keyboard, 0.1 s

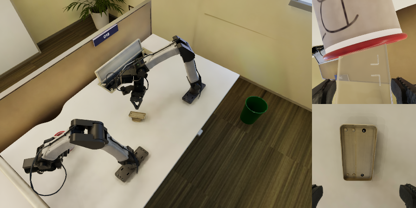R -100 992 734, -5 93 -37, 15 38 91, 77. L -486 965 485, -17 43 89, -96 -26 -6, 54. Camera 1095, 0 81 59, 100 0 0

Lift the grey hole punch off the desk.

R> a2 f6 s4 x1 L> d1 r10 w2 k4 l1 x19
